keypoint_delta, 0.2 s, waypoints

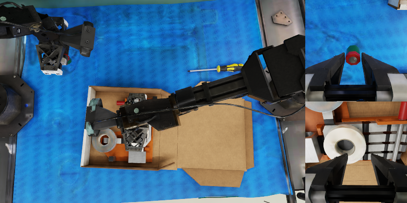R -39 702 76, 3 100 4, 5 -4 100, 37. L -261 666 274, -1 100 0, -4 0 -100, 23. Camera 771, 0 98 21, 100 0 0

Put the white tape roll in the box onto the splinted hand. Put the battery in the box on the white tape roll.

R514477482498502499499498515 L530499470495501523496501477
